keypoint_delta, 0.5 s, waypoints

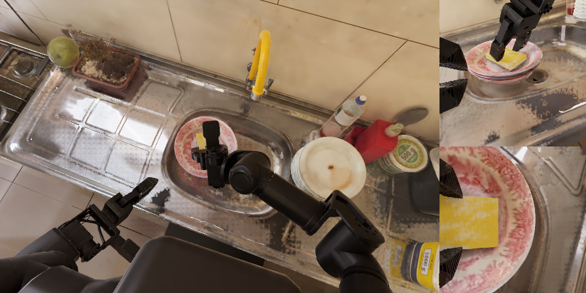R -44 837 264, -15 84 52, 99 8 15, 65. L -206 743 122, 50 58 64, -47 80 -36, 13. Camera 822, 0 95 31, 100 0 0

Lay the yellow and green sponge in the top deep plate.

R499503498506500501492499499 L500500500498503498502496501
